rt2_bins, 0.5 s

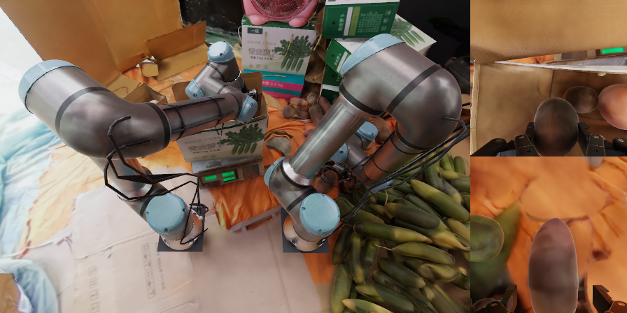R 265 -403 76, -15 14 -98, 65 76 0, 87. L 446 -13 324, 5 -27 -96, -17 95 -27, 54. Camera -198 5 1128, 47 3 -88, 1 -100 -2

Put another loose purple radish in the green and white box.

0 128 128 124 128 128 127 0 129 128 125 128 128 128 215
